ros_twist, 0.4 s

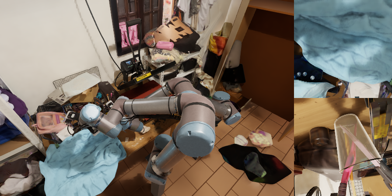R 517 351 150, 92 -25 -31, 31 94 15, 33. L 362 620 265, 56 10 -82, -18 98 0, 17. Camera -302 691 1018, 56 -47 -69, -64 -76 0

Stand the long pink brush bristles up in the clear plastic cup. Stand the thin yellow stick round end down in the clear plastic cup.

right_twist: {linear: {x: -0.024, y: 0.006, z: 0.013}, angular: {x: 0.00, y: 0.00, z: 0.00}}
right_gripper: {position: 0.032}
left_twist: {linear: {x: 0.000, y: 0.000, z: 0.000}, angular: {x: 0.00, y: 0.00, z: 0.00}}
left_gripper: {position: 0.017}
